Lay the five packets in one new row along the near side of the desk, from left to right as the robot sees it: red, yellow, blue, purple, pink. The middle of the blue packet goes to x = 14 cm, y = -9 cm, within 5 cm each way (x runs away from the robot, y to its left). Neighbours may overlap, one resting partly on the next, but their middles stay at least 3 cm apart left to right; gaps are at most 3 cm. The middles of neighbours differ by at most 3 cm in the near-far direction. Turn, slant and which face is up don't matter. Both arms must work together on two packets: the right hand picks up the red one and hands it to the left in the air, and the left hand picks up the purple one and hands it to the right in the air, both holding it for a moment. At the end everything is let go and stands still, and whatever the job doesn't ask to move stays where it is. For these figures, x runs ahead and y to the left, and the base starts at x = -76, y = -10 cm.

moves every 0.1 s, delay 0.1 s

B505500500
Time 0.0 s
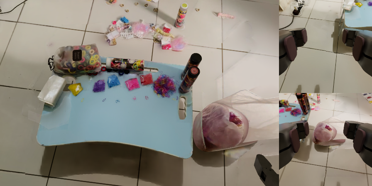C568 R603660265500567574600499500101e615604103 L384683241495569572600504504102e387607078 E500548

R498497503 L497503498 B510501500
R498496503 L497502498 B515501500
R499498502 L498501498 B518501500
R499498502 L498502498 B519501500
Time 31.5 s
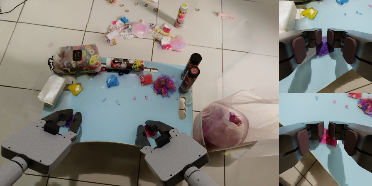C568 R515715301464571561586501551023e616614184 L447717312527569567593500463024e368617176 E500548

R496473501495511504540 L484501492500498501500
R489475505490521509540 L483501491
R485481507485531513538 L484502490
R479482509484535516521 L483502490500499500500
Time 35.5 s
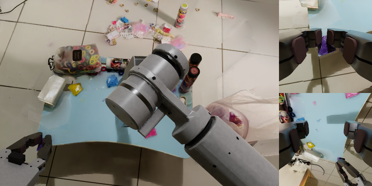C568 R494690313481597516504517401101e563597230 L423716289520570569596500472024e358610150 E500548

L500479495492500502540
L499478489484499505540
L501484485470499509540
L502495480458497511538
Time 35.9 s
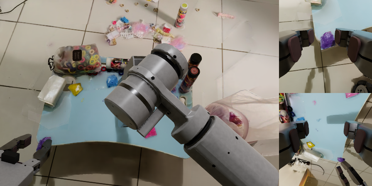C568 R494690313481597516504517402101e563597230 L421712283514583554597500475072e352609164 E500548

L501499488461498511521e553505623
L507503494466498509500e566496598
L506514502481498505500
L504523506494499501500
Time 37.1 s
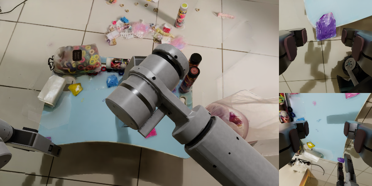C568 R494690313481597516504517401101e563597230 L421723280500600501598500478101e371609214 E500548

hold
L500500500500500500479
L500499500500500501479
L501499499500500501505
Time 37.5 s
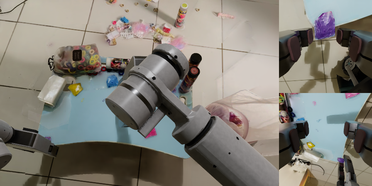C568 R494690313481597516504517401101e563597230 L421723280500600501598500479080e371609214 E500548

L502499497
L501499497500500500489
L501499498500500500492
hold
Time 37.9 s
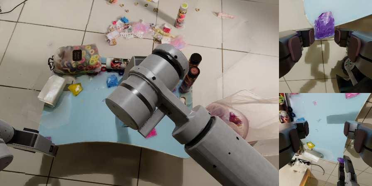C568 R494690313481597516504517401101e563597230 L422723280500600501598501479068e372610214 E500548

L500500500500500500491
L500500500500500500486
hold
hold
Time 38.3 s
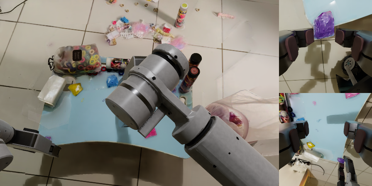C568 R494690313481597516504517401101e563597230 L422723280500600501598501479049e372610214 E500548

hold
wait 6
L500499500
L500498499
L500493499
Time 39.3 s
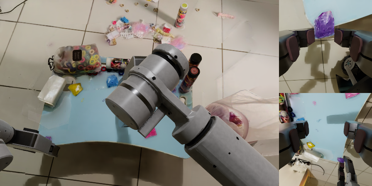C568 R494690313481597516504517401101e563597230 L422722280500600501598501479050e372610214 E500548

L500489499
L503484503
L506479507
L512480514
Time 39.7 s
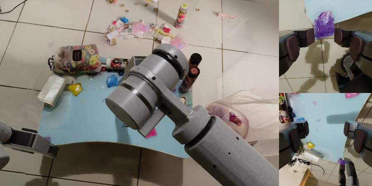C568 R494690313481597516504517402101e563597230 L422718279499600500598501479050e372609215 E500548

L517482520
L515488517
L510493512e514497509
L505497505
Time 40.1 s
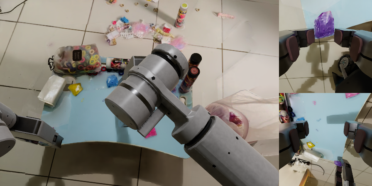C568 R494690313481597516504517402101e563597230 L428711286500600501598501479050e377607220 E500548

L502499502
L500500500
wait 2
L506499503501504500500
L513498506502509500500
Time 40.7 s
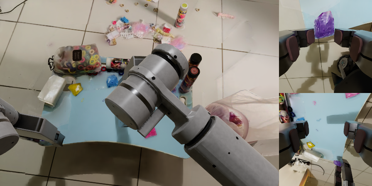C568 R494690313481597516504517402101e563597230 L429711287500600501597501477050e379606222 E500548

L527497511503519500500
L538496518505527500500
L545494521506530499500e522495511
L546494521506532499500e525496507
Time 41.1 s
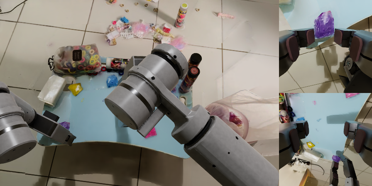C568 R494690313481597516504517402101e563597230 L443709294501600508583503444050e384604227 E500548

L548494520506532499500
L547494521507532499500
L547494522507532499500e523492509
L546494521506532499500e528493506
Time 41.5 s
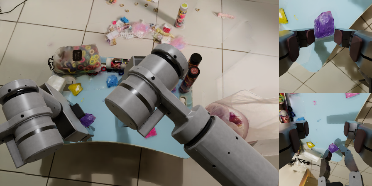C568 R494690313481597516504517402101e563597230 L460707302507599515552509415050e391600232 E500548

L547494519506530499500
L543494520506529499500
L530496514504521500500
L518497510503512500500e517497499
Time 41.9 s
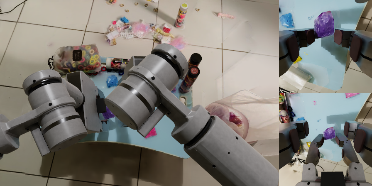C568 R494690313481597516504517402101e563597230 L479705312515597518508517402050e401596237 E500548

L509498504501506500500e512503494
L505500498
hold
hold
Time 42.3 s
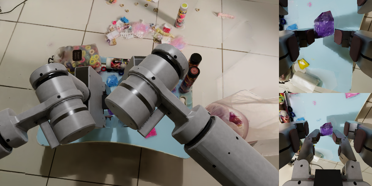C568 R494690313481597516504517402101e563597230 L481704314516597519503519402050e404595237 E500548

hold
R499504500500501499492
R498508501500501499492
R496517502500500500506e507498507
R495523503e509496509
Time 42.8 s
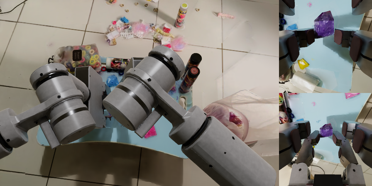C568 R493692313482597516503517401093e563596231 L481704314516597519503519402050e404595237 E500548

R500523505
R498520505
R499514503500501499490
R498508501500500499491e508495510
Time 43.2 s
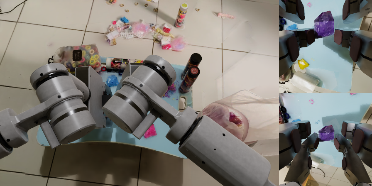C568 R492701315482597516503517401084e564595233 L481704314516597519503519402050e404595237 E500548

R499503500e511497509
R505501503
R501500501500500500490
R500500501500500500491
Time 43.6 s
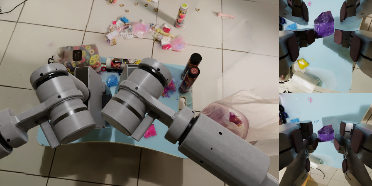C568 R491703315483597516503517401072e565594236 L481704314516597519503518402050e404595237 E500548

R500500501500500500495
R500501500500500500493e511497508
R500501500500500500496e513497510
R503501503501500500493
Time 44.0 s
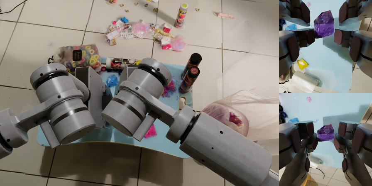C568 R491703314483597515503516401062e567593237 L481704314516597519502518402050e404595237 E500548

R500502500500500500509
R498502498
Re511495510
Re513495511
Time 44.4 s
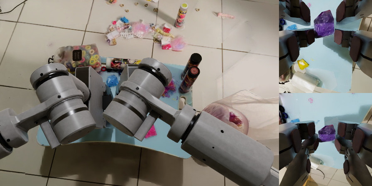C568 R491703315483597516503517401059e568592238 L481704313516597518502518402050e404595237 E500548

R503501501
R502501500
R500502499
hold
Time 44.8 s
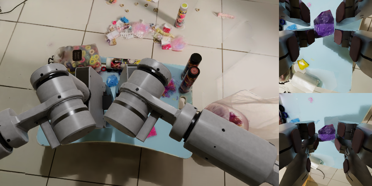C568 R491703315483597516503517401059e569591240 L481704314516597519502518402050e404595237 E500548

hold
hold
hold
hold
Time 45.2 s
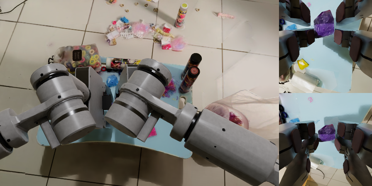C568 R491703315483597516503517401059e570591241 L481704314516597519502518402050e404595237 E500548

hold
L500500500500499500540
L500500500500500500540
L499500500500500500527
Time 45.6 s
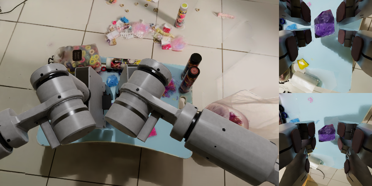C568 R491703315483597516503517401059e570591241 L481704314516597519503518402089e404595237 E500548

Re508497506 L499500500500500500514e502505494
Re509496508 L494498500500500500505e498507492
R503499502 L488496499
L481493502501497498500
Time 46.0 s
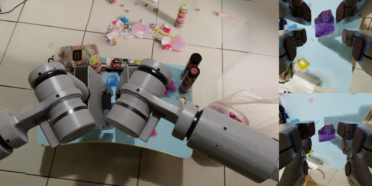C568 R492703316483597516503517402059e572590243 L480703314516597519503519402100e403597235 E500548

R499501498 L475492505501495497500
R502503496499500500500 L487495515503485492500
R506504493498500500500e509495508 L502496524505476486500
R514508485495500498500e510494509 L511501527506470482500
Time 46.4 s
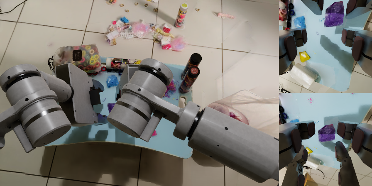C568 R492704313483597514503515401058e573589243 L476700319523593528526521406102e397603227 E500548

R523513478492499496500 L515503531507466480500
R524514475491499497500 L510511529506465480500
R524514475491500497500 L505515529506465480500e516517456
R517510482494500498500 L500518527506467481500e519511461
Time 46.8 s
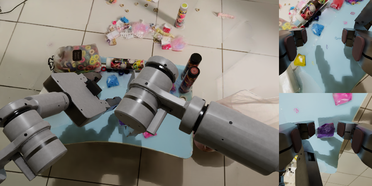C568 R501710304487599502505503400059e574588245 L480701335529580553576514436101e401612210 E500548

R511506489496500498500 L497520525505469483500
R505503494e503495506 L496516516503478488500
R501501499e506495506 L499511507502487493500e512499493
L497506504501494497500e499500501
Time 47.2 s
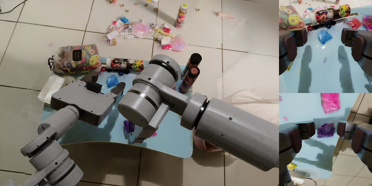C568 R504711300489599498505499400059e575587246 L480706342525571566593501464101e410614200 E500548

L497503501
L497500501
L497501500
L497501500
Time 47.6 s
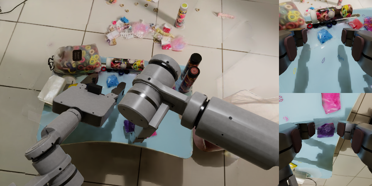C568 R504711301490599498505499400059e575587247 L480708342524570567594499467101e410614200 E500548

L497501500
L498501500
hold
hold
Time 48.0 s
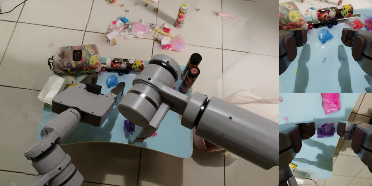C568 R505711301490599498505499400059e575587247 L479708343524570567594500467101e410614200 E500548

hold
R499502500 L500501501500500500460
R498504500 L501502503500500500460
R496509499 L503503507500500500467
R493513499 L504504510500500500460e491495524
R494512499 L505505512e489494529
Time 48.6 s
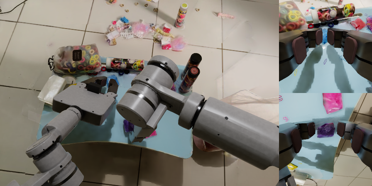C568 R503714302490599499504499400059e573586247 L480709344524570567594499467020e410613202 E500548

R497510499e496497501 L504506514
R499507499e501497503 L505506513
R501504500 L506506513
R501502501 L505507512e501488526
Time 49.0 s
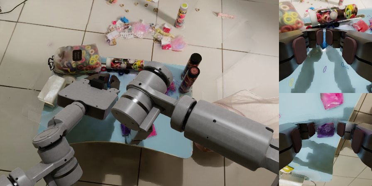C568 R502717300489599498505499400059e570585246 L481713350524570567594500467017e409610212 E500548

L505509511500500501500e499488528
L501510509
Re506498504 L501510506
Re506497505 L500509500
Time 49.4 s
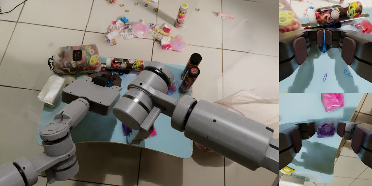C568 R502718300489599498505499400059e570585247 L483716353523571567594501467018e409606219 E500548

R502500502 L498508496
L498505496e491499507
L499503497e490499508
L498501499
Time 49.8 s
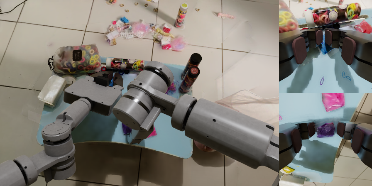C568 R502718301490599499505499400059e570584248 L484716354524570568594500467020e409605222 E500548

hold
hold
hold
R500499500500500500514 L497502500
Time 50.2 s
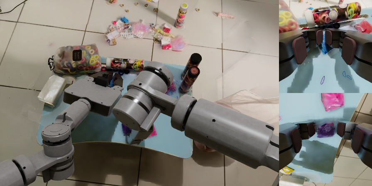C568 R502718300490599498505499400059e570584248 L484716353524570568594500466020e408605222 E500548

R500499500500500500514 L494502499
R500499500 L489502497
R500498500 L485502495
R499497500500500500513 L483502493
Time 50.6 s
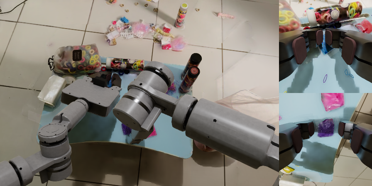C568 R502717301489599499505499400068e571584248 L481716352524570568594500466020e404607221 E500548

R499497500500500500517 L482503491499498500500e480507493
R500489500500500500522e512496507 L482502490e481507493
R501481500500500500516e517494510 L483502490
R505476508503494498505 L483503489500499500500
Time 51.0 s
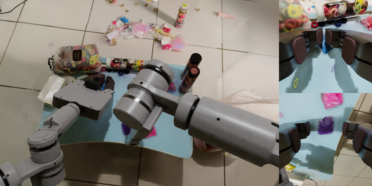C568 R501713300489599498505499400101e573582250 L474716349523570568595500468020e397610217 E500548

R505473513506488495500 L483502489
R508478525511477490500 L483502488500498500500
R511484534515468487500 L483502488
R513487537517465485500 L486502486
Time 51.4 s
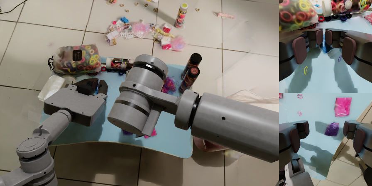C568 R505705309498600509530510405101e574579253 L469716345522570568595500470020e392612212 E500548

R514489537518464484500 L486502486
R515495537518464484500e511511495 L488502484500499501500e495507480
R515501537517464484500e518516492 L491502483e498507478
R515509534517464484500 L496503480
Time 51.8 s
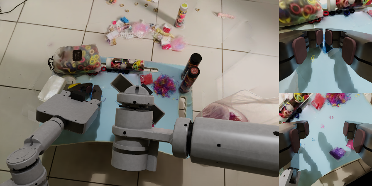C568 R510701328507590542582519446101e578580253 L464716338521569569596500471019e387615204 E500548

R516513535517464484500 L498502480
R518515533516465484500 L501502481
R519514534516467484500e535513492 L503502481
R515511524512477489500e526512491 L505501481499499500500e506504481
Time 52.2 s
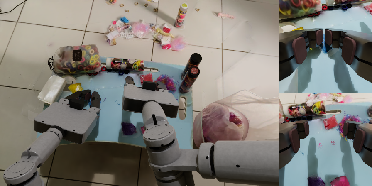C568 R514704342497577564599509493101e588584252 L464716332520569569596501471020e386617198 E500548

R512510513507486493500 L506501481e509504480
R506504506503493496500 L508502481
R503501501 L509502482
L510502483
